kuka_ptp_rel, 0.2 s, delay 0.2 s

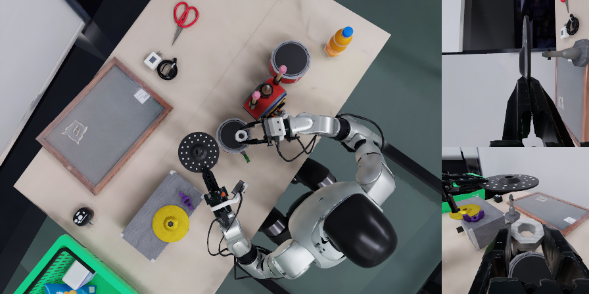R joints -31 -30 19 -25 46 38 15, 316 25 207, 51 86 -10, 86 -51 0, 32. L joints 1 26 18 -41 50 -11 -40, 311 162 228, 95 -31 -1, -1 2 -100, 3. Camera 257 149 1194, 7 -6 -100, -66 -75 0

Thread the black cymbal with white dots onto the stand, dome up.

R: GRIP(0.0)
L: PTP_REL {A1 0.18, A2 -0.12, A3 -0.09, A4 0.19, A5 0.30, A6 -0.22, A7 0.46}
L: GRIP(0.0)
